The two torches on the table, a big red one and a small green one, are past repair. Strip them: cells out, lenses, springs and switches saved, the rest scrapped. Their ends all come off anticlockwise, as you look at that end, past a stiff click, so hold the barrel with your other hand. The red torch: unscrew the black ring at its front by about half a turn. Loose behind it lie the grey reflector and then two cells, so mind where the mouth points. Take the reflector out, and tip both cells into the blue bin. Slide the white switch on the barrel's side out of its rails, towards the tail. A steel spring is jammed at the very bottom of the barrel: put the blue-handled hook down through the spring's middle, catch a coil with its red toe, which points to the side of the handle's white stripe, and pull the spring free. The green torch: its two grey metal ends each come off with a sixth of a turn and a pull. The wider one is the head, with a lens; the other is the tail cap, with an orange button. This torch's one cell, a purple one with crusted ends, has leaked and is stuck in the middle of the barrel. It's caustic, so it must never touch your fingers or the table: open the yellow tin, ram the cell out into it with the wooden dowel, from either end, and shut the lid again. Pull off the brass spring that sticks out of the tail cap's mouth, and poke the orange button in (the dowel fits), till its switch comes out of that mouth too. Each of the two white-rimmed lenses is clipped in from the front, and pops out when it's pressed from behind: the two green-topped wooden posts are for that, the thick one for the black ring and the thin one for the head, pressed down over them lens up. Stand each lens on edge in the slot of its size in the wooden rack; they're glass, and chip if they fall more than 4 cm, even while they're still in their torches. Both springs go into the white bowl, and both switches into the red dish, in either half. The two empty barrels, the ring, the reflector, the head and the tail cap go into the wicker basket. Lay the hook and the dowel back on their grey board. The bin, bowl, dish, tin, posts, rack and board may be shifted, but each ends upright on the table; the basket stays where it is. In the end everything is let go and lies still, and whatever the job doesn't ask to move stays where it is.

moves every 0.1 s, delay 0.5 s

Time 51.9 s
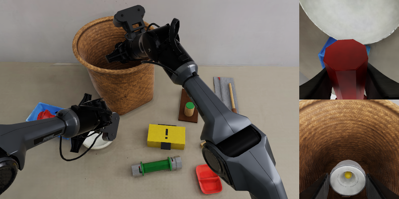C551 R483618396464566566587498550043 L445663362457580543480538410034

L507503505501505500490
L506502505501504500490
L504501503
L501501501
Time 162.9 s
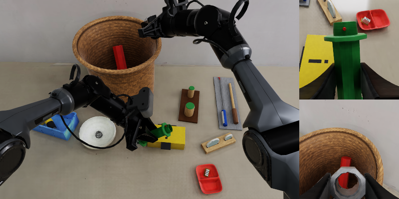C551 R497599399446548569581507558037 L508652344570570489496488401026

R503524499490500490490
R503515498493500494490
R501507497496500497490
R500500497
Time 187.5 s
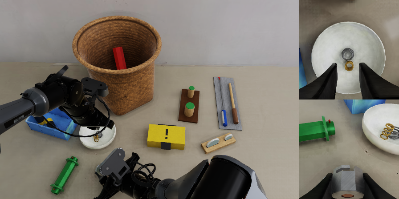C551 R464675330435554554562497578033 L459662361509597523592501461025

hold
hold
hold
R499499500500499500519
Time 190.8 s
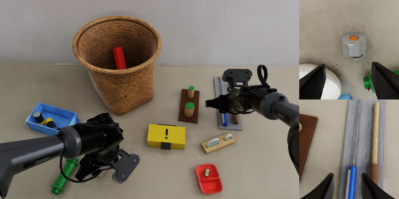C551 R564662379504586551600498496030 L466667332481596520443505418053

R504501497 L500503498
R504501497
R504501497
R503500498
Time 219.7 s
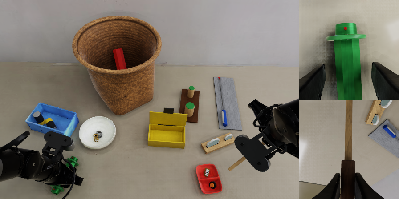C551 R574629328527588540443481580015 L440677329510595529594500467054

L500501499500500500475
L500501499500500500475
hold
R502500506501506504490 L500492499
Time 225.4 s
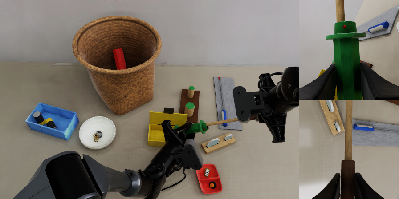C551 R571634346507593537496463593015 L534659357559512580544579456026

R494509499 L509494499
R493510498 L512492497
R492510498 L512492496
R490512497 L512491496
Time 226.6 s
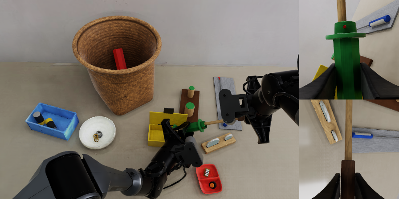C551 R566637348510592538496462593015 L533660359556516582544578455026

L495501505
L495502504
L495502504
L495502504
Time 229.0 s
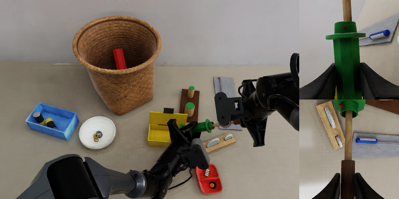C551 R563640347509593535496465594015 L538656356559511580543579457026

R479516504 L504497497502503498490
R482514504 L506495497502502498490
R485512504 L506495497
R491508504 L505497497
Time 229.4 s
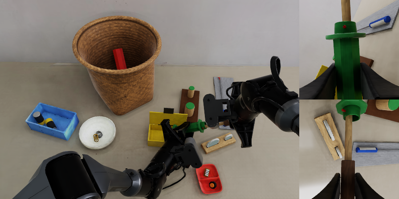C551 R556644348509593535497465594015 L533660358556514581543579456026

R495505503 L504497498
R497503503 L504498498
R498503503 L503499499
R503500502 L502500499
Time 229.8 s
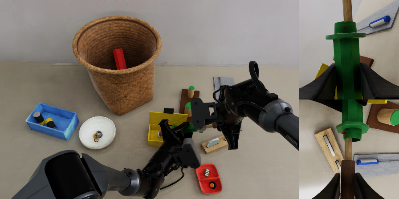C551 R550648349509593535497465594015 L533660358557513581543579456026

R508497502
R522488499
R534480497
R548471493
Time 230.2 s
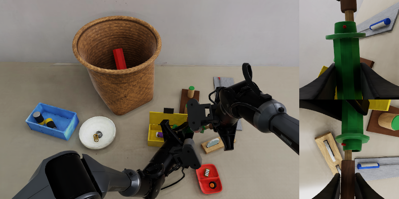C551 R548649349509593535497466594015 L533659358558512581543579457026

R555467491 L498503501
R558465490 L498503501
R557463491 L499503500
R546468494 L499502500
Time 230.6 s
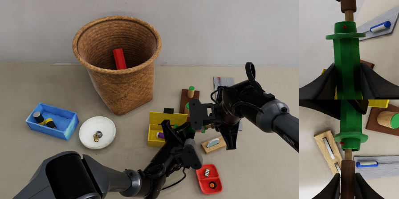C551 R551647349509593536496465593015 L534658357558511580544579457026

R536474495 L499502500
R520484498 L499502501
R509489501 L499502500
R503492502
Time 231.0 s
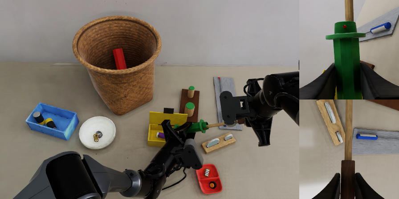C551 R566639346508593535497465594015 L534658357559511580544579457026

R502493503
R502493503
R502493503
R502494502
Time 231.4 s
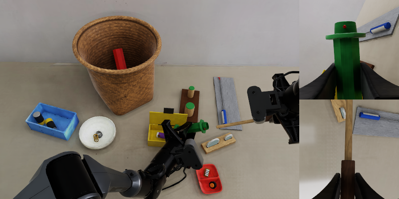C551 R579632343509594534495467594015 L534658357559511580544579457026

R502497501
R501498501
hold
hold
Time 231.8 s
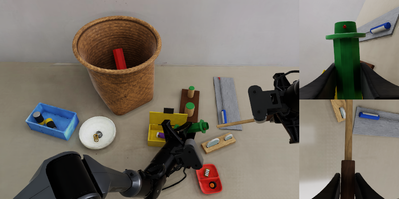C551 R579631344508594534496466594015 L534658357559511580544579457026

hold
hold
R500504505501505502490 L497492496
R500507510502511504490 L494484492
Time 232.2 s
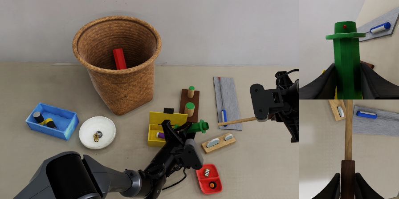C551 R579630344508593535496465594015 L534658357559511580544579457026

R499516521504524509490 L491465489498499498490
R499525530505534513490 L491448488497498494490
R497532536507541516490 L493433496494497490490
R496534539508544517490 L494425505491495487490
R494536539508545519490 L491424519489495486490
R493537539508545520490 L490423529488495485490
R492537537508545521490 L485425539489497485490
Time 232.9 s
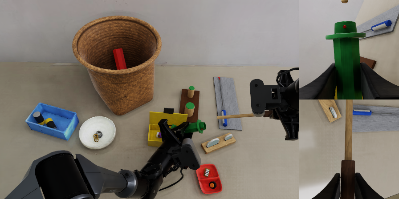C551 R580631346509593536507463593015 L532656356558513580543579456026

R490538536509544521490 L482427542490498486490
R489539534509544522490 L476431545491500486490
R488539533509543523490 L474433545493502486490
R489538529508537521490 L466441546493501485490
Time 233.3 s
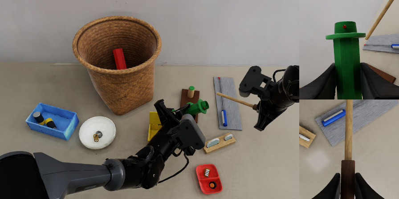C551 R579643359510592539562464570015 L530632358555515582555567450026

R489537525507531518490 L461447547492501484490
R491535517505520511490 L453460548490498483490
R493533511504511506490 L448471550488497483490
R495530506503504502490 L444492550486494484490
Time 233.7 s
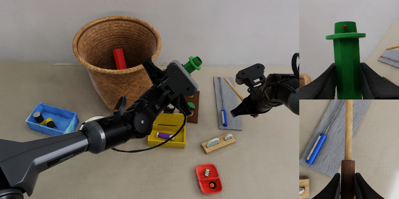C551 R576655370509590542595479525015 L524610373555517582566551445026

R496529502 L443508549483493484490
R496522500 L446521544482492484490
R496514499 L450528540481492485490
R496509498 L465537528480494492490
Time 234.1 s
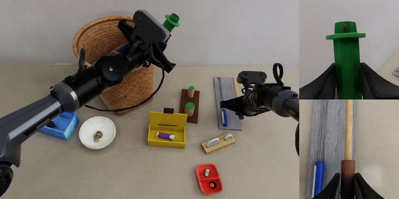C551 R574666377508589545599496489015 L510594391556515582575534443026

R496507498 L479543518478496498490
R495507498 L490549510477498506490
R496507498 L499552504476499510490
R496506498 L500551501477499512490
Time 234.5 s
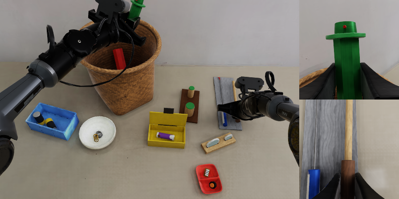C551 R575673379509588546599498486015 L490597408550522584584510447026

R498504498 L500550500478499512490
R499502499 L500541498481499510490
L499534496484499508490
L499519496491499505490
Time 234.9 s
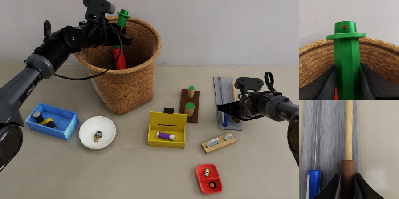C551 R574673379509588547599498486015 L482614415545543578587497451026

L500506498496499503490
L502497500
L503494500
L503494500
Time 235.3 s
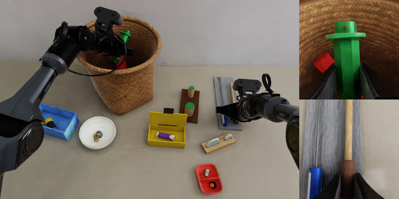C551 R573675378508588546599497488015 L481630416538564567588498452026

L503495500
L502496500
L501497500
hold
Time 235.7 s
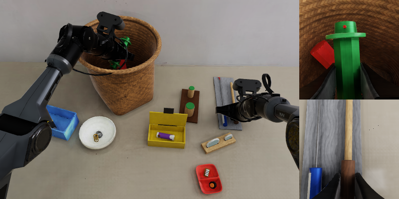C551 R573675378508588546599497488015 L480636415534572561588498453026

hold
hold
hold
hold
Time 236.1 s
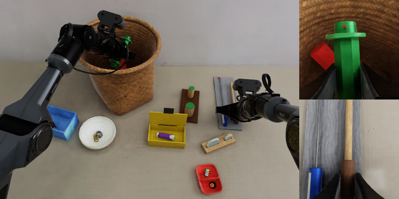C551 R573675378508588546599497488015 L480634415534571561588498453026

R500500500500500500514 L500501500500500500518
R500500500500500500513 L500501500500500500518
R500491500500500500510 L501493500503500498514
R500481500 L502485501507501496500
R487468502499499501500 L502465501515501491500
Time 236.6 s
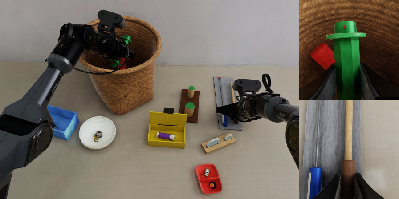C551 R573675378508588546599497488015 L480634415534571562589498454026

R474456506 L503448501522502488500
R453454510499498501500 L500436500527500486500
R438458510499498502500 L496432500528499485500
R430463506 L492445501523498488500
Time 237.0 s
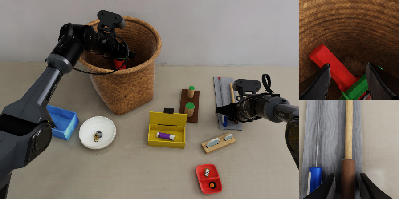C551 R573675378508588546599497488027 L480634415534570562589498454042

R428464502499499500500 L491460502517497492500
R429464497499500500492 L493479501509498496500
R430464493499501499492 L494493501504498498500
R435467488499503499490 L495499500
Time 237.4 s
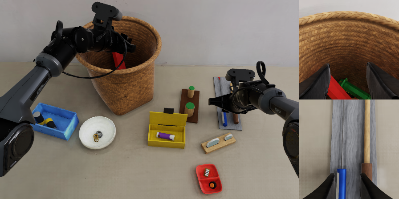C551 R566666380507589545599498489027 L483621414543554573587497451042

R439469485500504499493 L495501500
R455475486500504499483 L495500500
R468481488500504499486 L495499500
R488489494500503499500 L496499500
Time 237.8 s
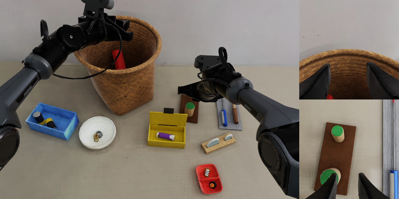C551 R538653382505589545600498493022 L483605415547531583587497451042

R498494497 L497500500
R503496500
R504496500
R504496500
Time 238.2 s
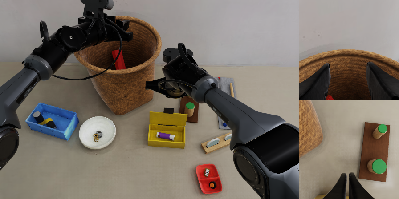C551 R518645379505589545600498492002 L483605415547530583588496452042

R504496500
R503496500
R502497501
R501497501
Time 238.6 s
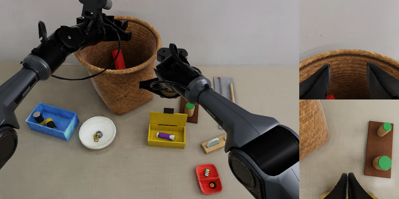C551 R514643378506589545600498490000 L482605415546530583588496452042

R501498501
hold
hold
hold
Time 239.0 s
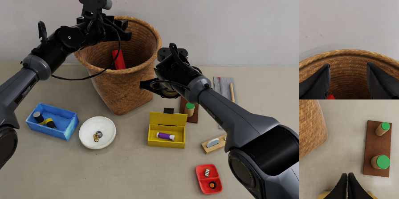C551 R514643377507589545599497490000 L482605415546530583588496452042

R501507499
R501514499
R500521496
R499524495499500500500
R497519487
R495513480
R493507471499499501500
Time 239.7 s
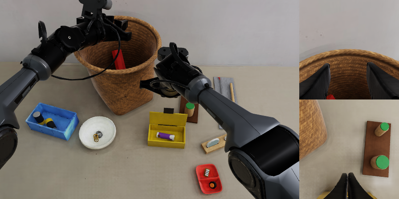C551 R515643377508589545599497489000 L482605415546530583588496452042

R490501465499498502500
R490504463499498502500
R491510463
R492520467499498501500
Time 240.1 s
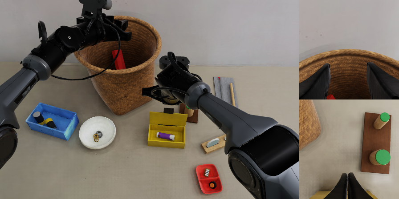C551 R516649376509590543599496488000 L482605415546530583588496452042

R492526471499499502500
R492530479498499502500
R493531485
R494528492499498501500
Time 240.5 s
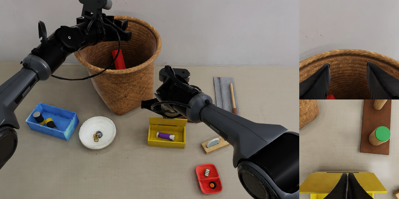C551 R516651366509591541599496488000 L482605415546530583588496452042

R495529494498498501500
R496521496
R497513496
R498507496
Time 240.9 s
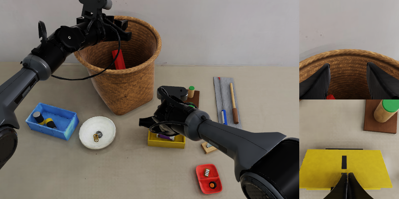C551 R514660355509592539599496488000 L482605415546530583588496452042

R498506496
R498506496
R498506496
R498505497
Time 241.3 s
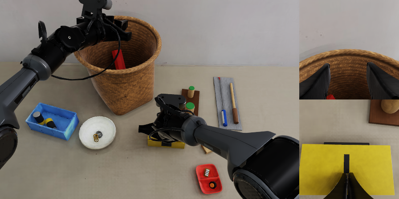C551 R513666355508592539599497488000 L482605415546530583588496452042

R499504498
R499502498
hold
hold
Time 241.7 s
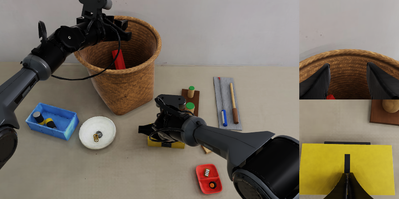C551 R513666354507592539599497489000 L482605415546530583588496452042

hold
hold
R500491500 L495493495
R500482500 L490487490501499499500
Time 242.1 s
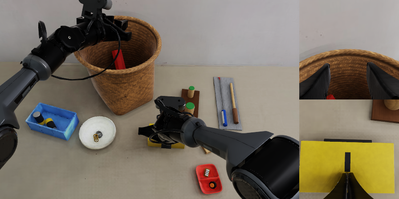C551 R513668354507592538599497490000 L482605415546530583588496452042

R509465498501500501500 L477479477500497499500
R517449498502499503500 L466474466499495499500
R534441494505497506500 L455479454497493500500
R549444489506497507500 L449486447495492501500
R559450482509496506500 L449499442493491502500
R559452480512495507500 L451507439492491502500
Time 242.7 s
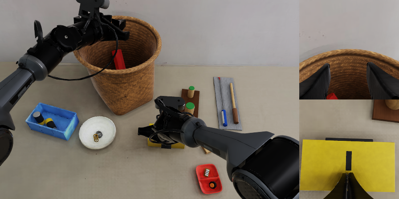C551 R512666353506592538599497490000 L479602413546530584588496453042

R558455476516495505514 L455516436491492502508
R557458473519496504513 L458521436491492502508
R558464468521498500532 L461527436491491502512
R559468465523500498524 L462531436491491502508
